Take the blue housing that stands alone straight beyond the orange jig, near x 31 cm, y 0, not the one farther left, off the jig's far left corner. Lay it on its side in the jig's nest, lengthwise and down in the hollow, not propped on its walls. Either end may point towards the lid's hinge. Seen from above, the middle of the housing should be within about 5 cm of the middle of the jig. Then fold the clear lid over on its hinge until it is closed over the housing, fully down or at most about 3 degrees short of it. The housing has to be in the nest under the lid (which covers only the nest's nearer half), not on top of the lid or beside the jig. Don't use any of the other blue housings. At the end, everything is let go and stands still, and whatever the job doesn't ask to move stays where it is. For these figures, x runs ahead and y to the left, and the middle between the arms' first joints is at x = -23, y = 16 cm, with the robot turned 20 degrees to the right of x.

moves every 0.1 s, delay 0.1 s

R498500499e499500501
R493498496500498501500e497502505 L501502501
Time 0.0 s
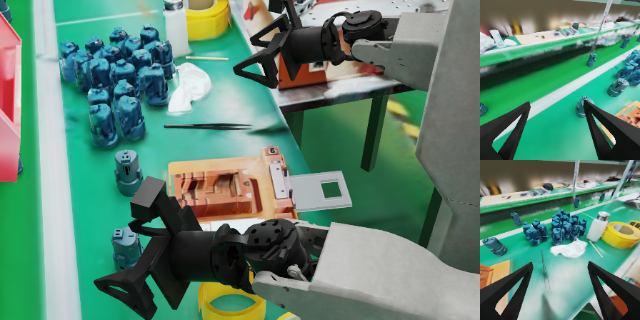C543 R500658486412536531533501594089e649646429 L460656375412537531534500594089e611646326

R486496492499497502500e495504510 L501502501
R479494487499496503500e491506515
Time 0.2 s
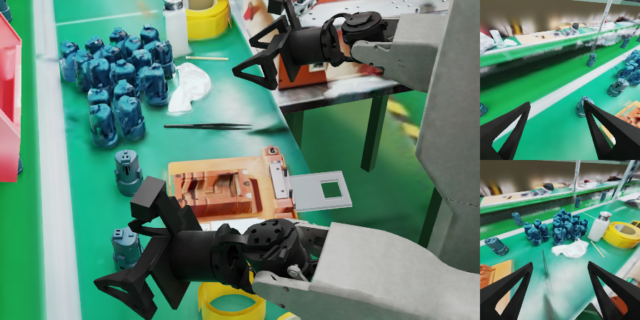C543 R499658484411536529532502595089e648646429 L460656375412537531534500594089e611646326

R473493484499494504500e488508520
R469492481499493505500e486508524
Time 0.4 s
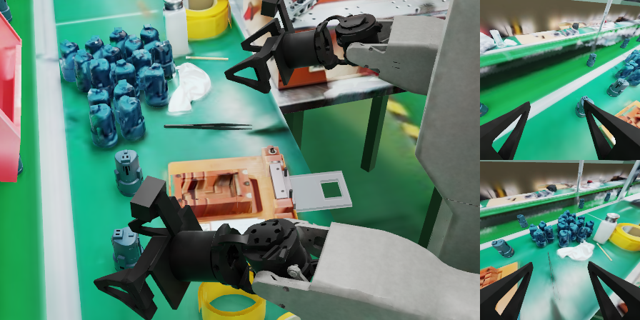C543 R494657479409534525528504596089e646647432 L460656375412537531534500594089e611646326

R467492478499493505500e484509527
R465492474499492504500e482509530
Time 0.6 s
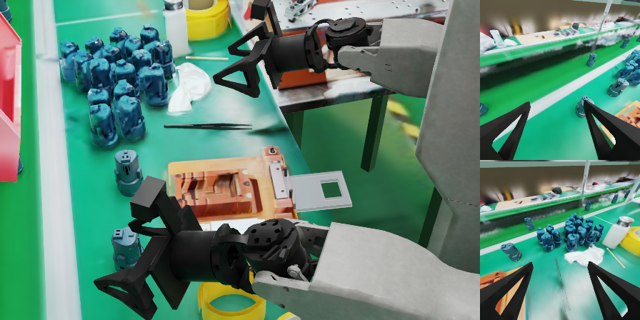C543 R488656474407531520524506597089e644649436 L460656375412537531534500594089e611646326

R465492473500491504500e480508533
R465493471500491504500e478508536
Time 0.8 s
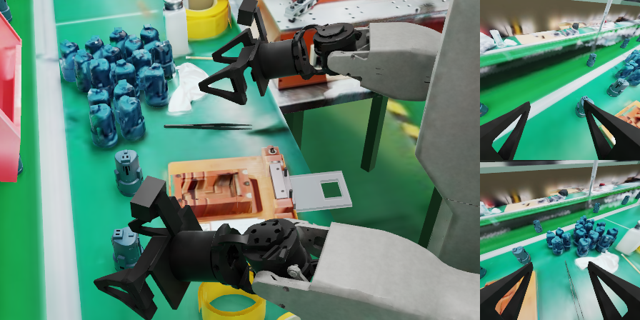C543 R482655467406530514517508598089e640650441 L460656375412537531534500594089e611646326

R466495471500491503500e477506538
R469497471500491503500e476505539
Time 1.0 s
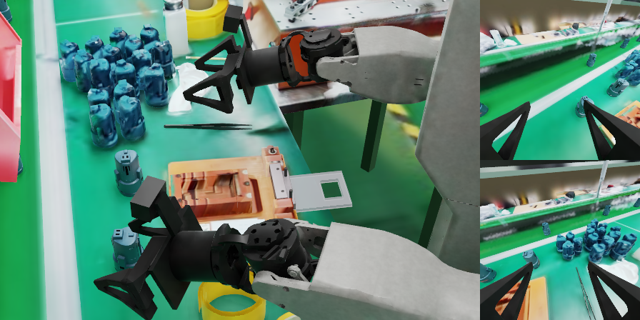C543 R476655459404528508511510599089e636652448 L460656375412537531534500594089e611646326

R471498472501491502500e476503540
R475502474502491501500e475501541
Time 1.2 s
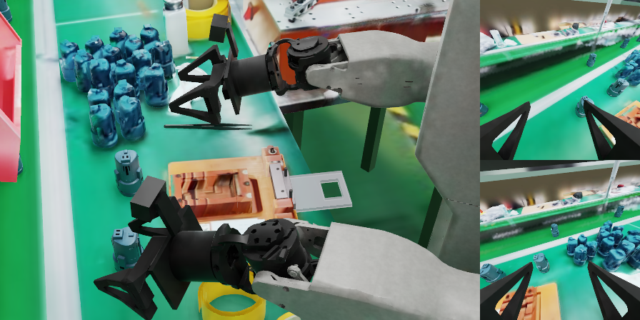C543 R471655452404527502505511599089e631652454 L460656375412537531534500594089e611646326

R477505476502492500500e475499541
R480508481503493499500e476497541
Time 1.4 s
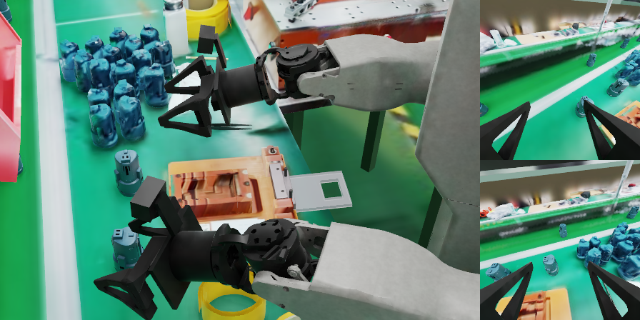C543 R467656445404527496499510599089e627652461 L460656375412537531534500594089e611646326

R483511485503493499500e476496540
R486512489504494499500e478494539
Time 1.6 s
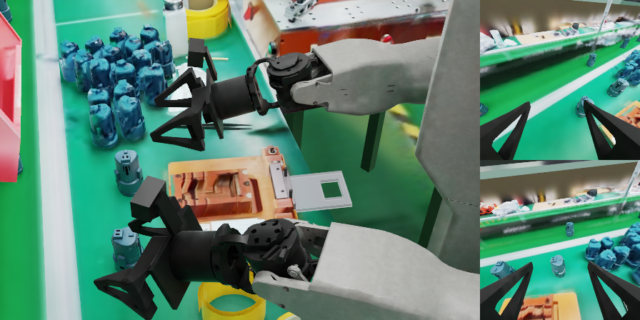C543 R464659439404528491494509599089e622652468 L460656375412537531534500594089e611646326

R489515494504495498500e480492537
R491515497504495497500e481491535
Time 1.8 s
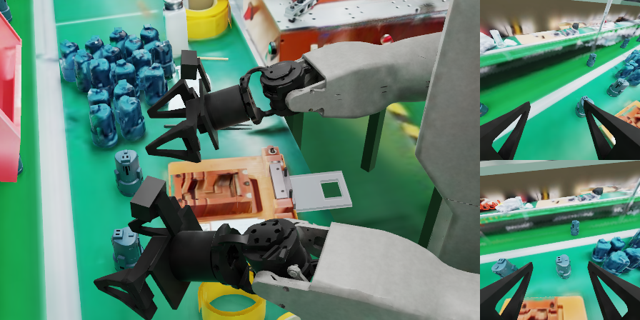C543 R463663436405530488490507599089e619651474 L460656375412537531534500594089e611646326

R493515502504496497500e482491532
R494515505505497497500e484490529
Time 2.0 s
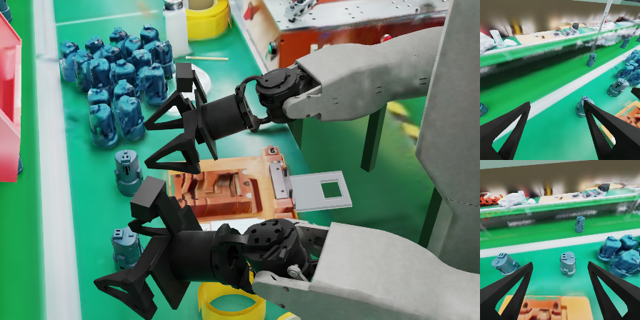C543 R462666434407533486487506599089e615649480 L460656375412537531534500594089e611646326

R495514507504498498500e486491526
R496512508503499498500e488491522
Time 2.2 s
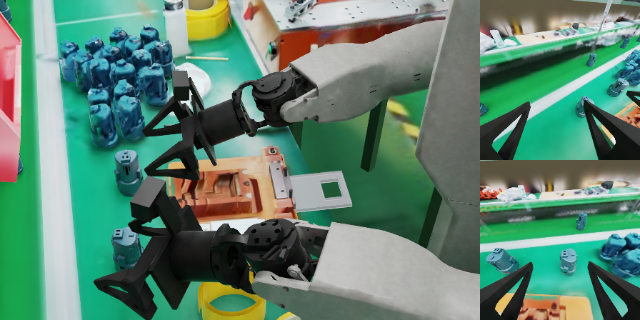C543 R462670434408535485486503599089e613648485 L460656375412537531534500594089e611646326

R497509509503499498500e491492518
R497506509503499499500e493494514
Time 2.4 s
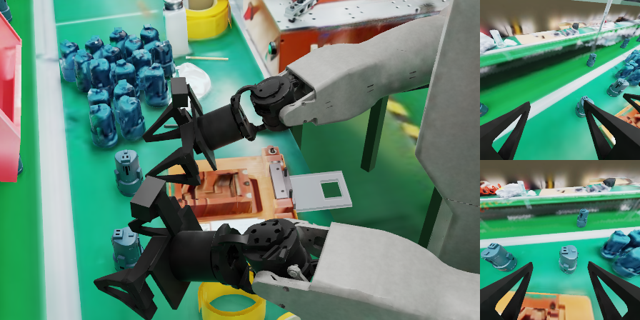C543 R462672434408537485485502599089e611647488 L460656375412537531534500594089e611646326

R497503507e495496509
R497501505e497498505
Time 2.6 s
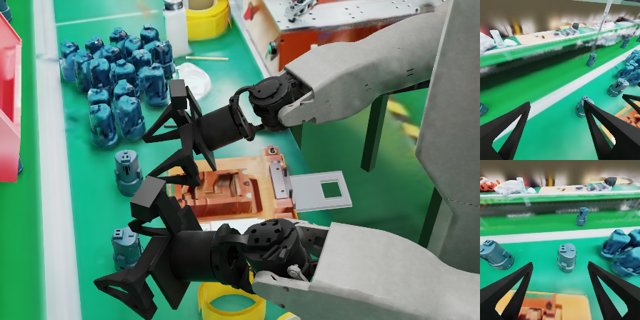C543 R462673435408537485484501599089e610646489 L460656375412537531534500594089e611646326

R498499504
R498499504
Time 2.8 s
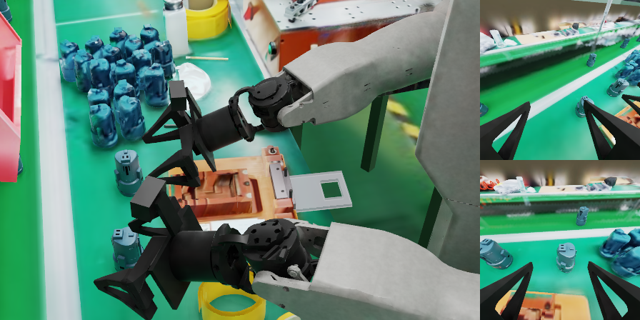C543 R462673435408537485484501599089e610646490 L460656375412537531534500594089e611646326

R498499504
R498499503
R499500502
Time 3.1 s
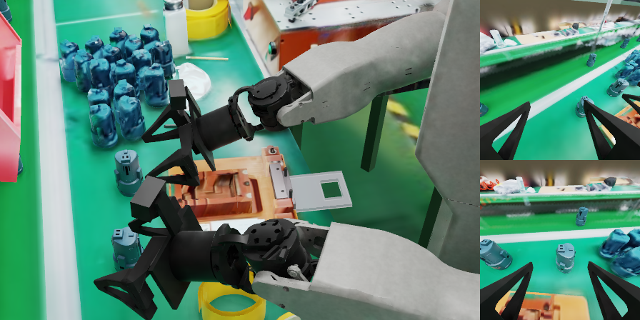C543 R461673436408537486485500599089e610646490 L460656375412537531534500594089e611646326

hold
hold
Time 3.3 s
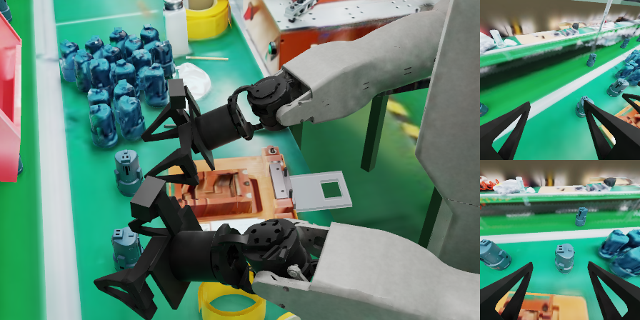C543 R461673436408537486485500599089e609646490 L460656375412537531534500594089e611646326

hold
R492502503500500498494
R486504506501500497494
R485502506501500497488
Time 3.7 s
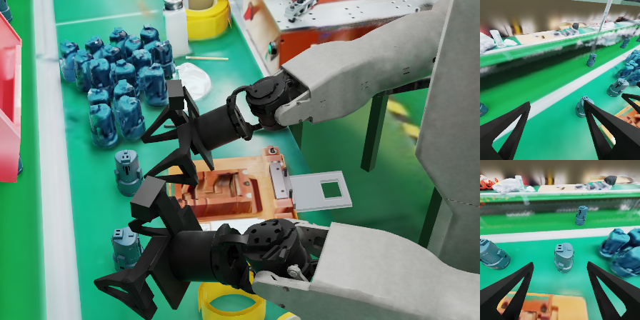C543 R460675438409540486485500599083e608646490 L460656375412537531534500594089e611646326

R486500501500500499489
R489502497499500500493
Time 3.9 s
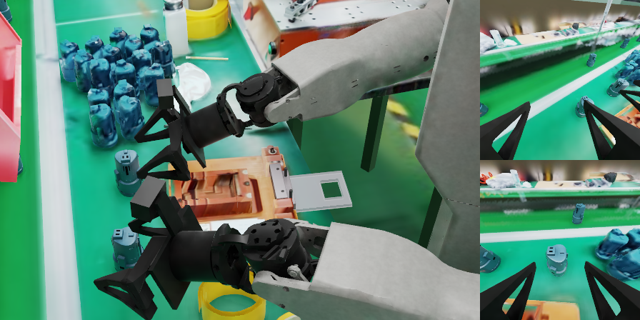C543 R457675440410541487485499599073e605646490 L460656375412537531534500594089e611646326

R490503496
R493504496
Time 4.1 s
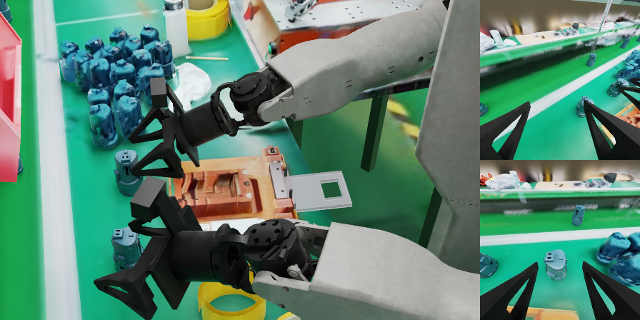C543 R455676439410541487486500599072e604646489 L460656375412537531534500594089e611646326

R493502496
R492501497
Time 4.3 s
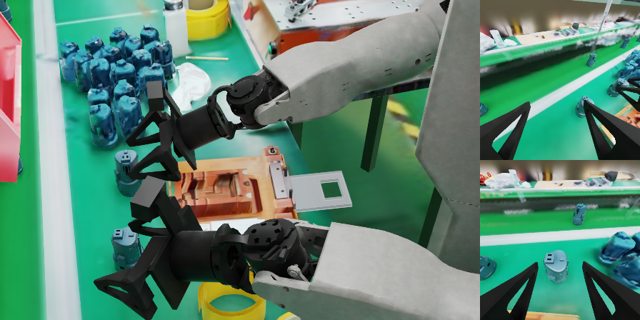C543 R454677439410541487485500599072e603646489 L460656375412537531534500594089e611646326

R492501497
R494501497
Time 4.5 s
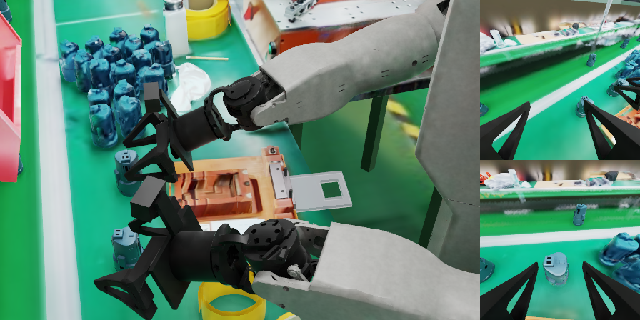C543 R452677439410541487486500599072e602647488 L460656375412537531534500594089e611646326

R497500497500500500494
R499499497500499500494
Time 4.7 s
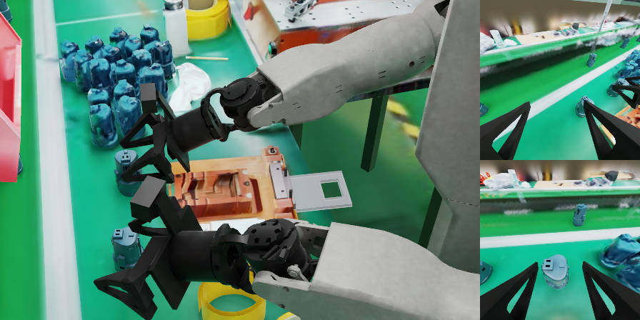C543 R452677439410541487486500599069e601647488 L460656375412537531534500594089e611646326

R500499498500499500488
R500499498500500500488
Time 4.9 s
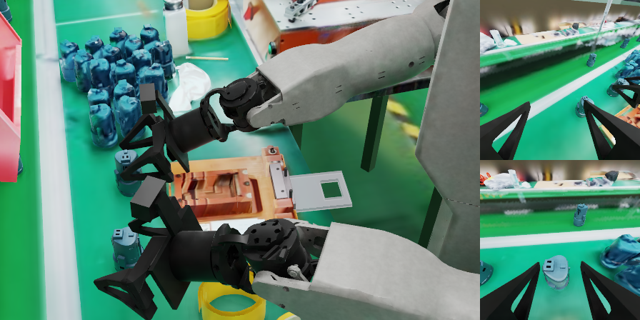C543 R451677438410541486485500599062e601647488 L460656375412537531534500594089e611646326

R500499498500500500488
R500500498500500500488
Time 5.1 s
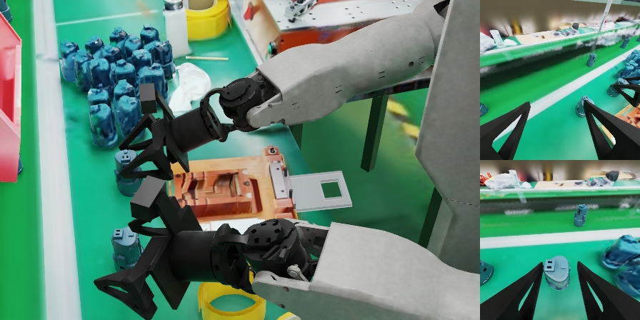C543 R451677438410541486485500599052e601647488 L460656375412537531534500594089e611646326

R500500499500500500488
R500500499500500500488
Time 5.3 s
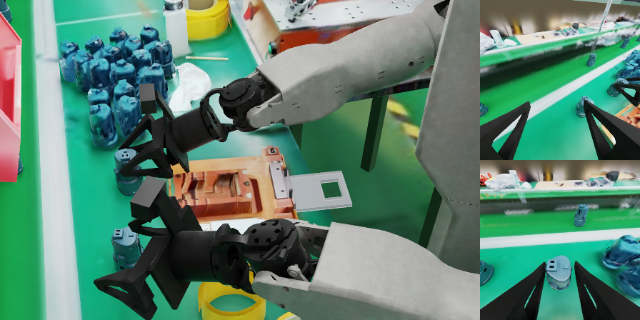C543 R451677438410541486485501599041e601647488 L460656375412537531534500594089e611646326

R501500500500500500488
R501501500500500500488
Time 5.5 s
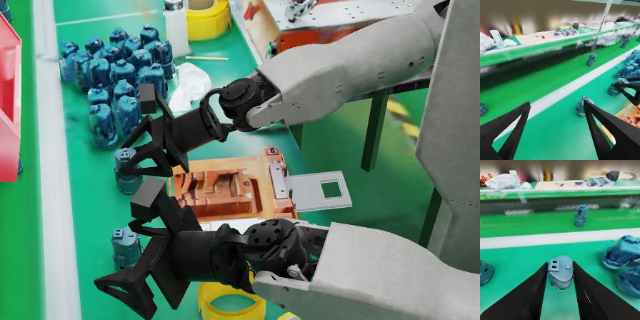C543 R451677438410541486485501599039e601647487 L460656375412537531534500594089e611646326

R500501500500500500488
R500500501500500500494
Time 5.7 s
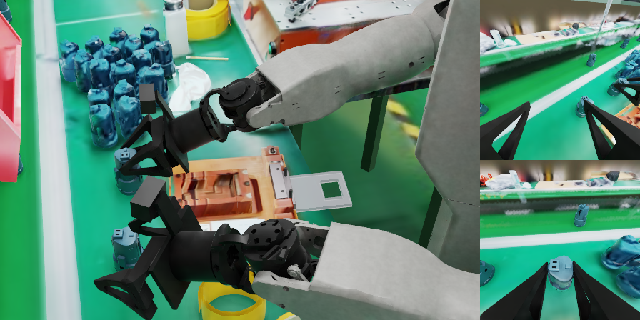C543 R451677438410541486485501599039e601647487 L460656375412537531534500594089e611646326

R500499501500500500494
R500500500500500500494
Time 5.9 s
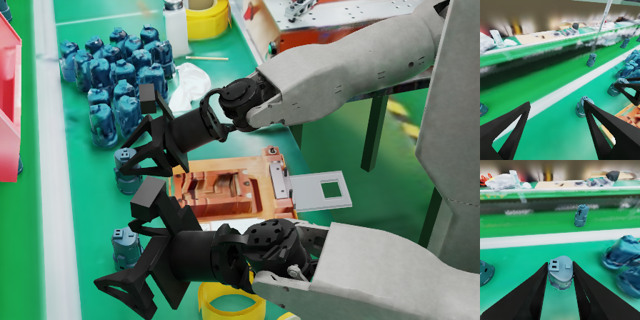C543 R451677438410541486485501599039e601647487 L460656375412537531534500594089e611646326

R500501500500500500504
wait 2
R502478500500498495500
R503457500499497490500
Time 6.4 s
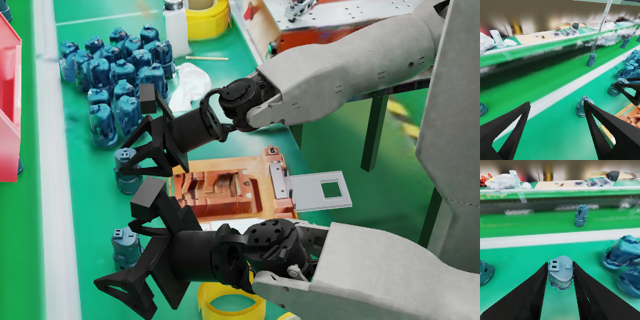C543 R452677437412545486484500599039e600646488 L460656375412537531534500594089e611646326

R512446494497496489500
R519446495497496490500
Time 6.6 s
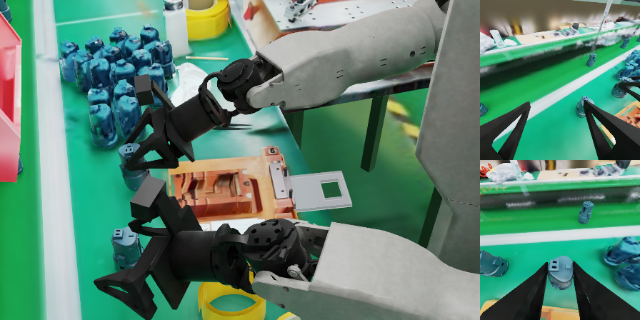C543 R454666436416552482482504598039e599646490 L460656375412537531534500594089e611646326

R531472489498496490500
R537492484498496491500
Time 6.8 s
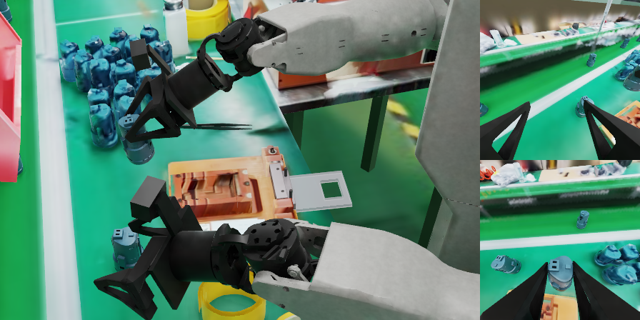C543 R459656436420556480479506598039e600645491 L460656375412537531534500594089e611646326

R539504484498497491500e516493513
R539505487498498491500e515490519
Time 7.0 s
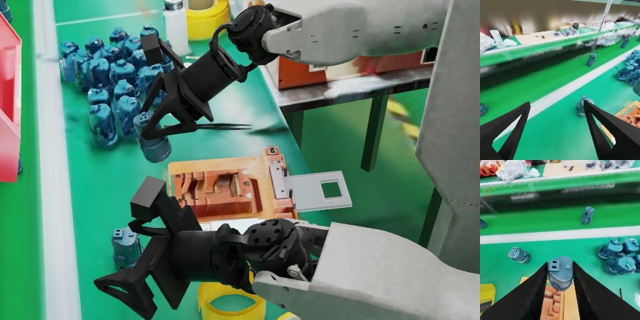C543 R467658432425562477478510597039e603644493 L460656375412537531534500594089e611646326

R536500491500497493500
R528495496500498495500
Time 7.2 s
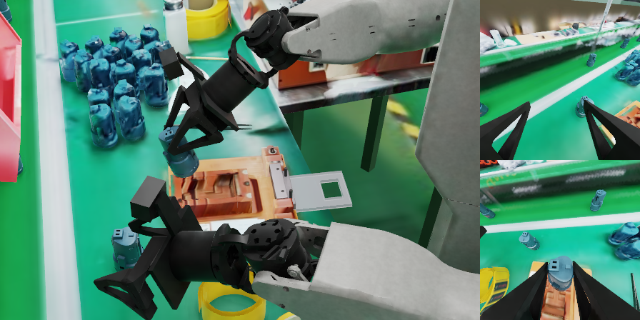C543 R474658430429566476477510597039e606643496 L460656375412537531534500594089e611646326

R521499494499499496500e505490516
R520506493499499495500e502487521
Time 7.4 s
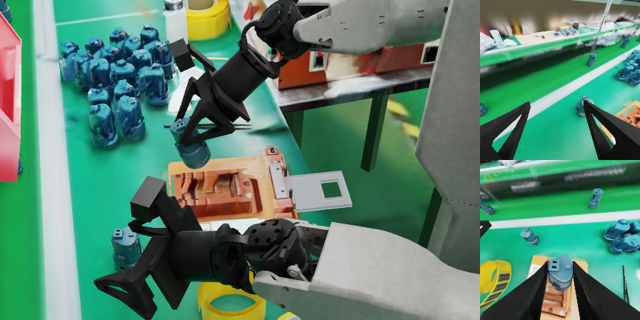C543 R479658429431568476477512597039e608641498 L460656375412537531534500594089e611646326

R517505498499498496500
R510500508501500498500
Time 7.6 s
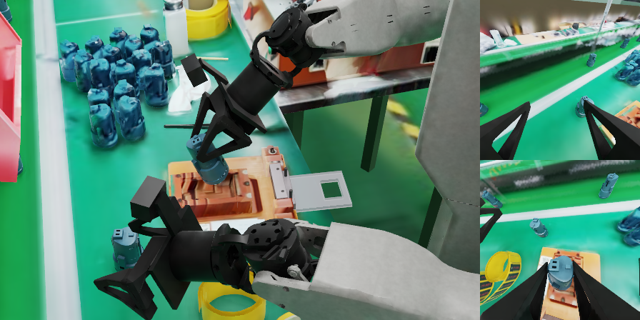C543 R483660427434570473475514596039e608640501 L460656375412537531534500594089e611646326

R511502503500499497500e498486520
R512503498499499497500e495484523
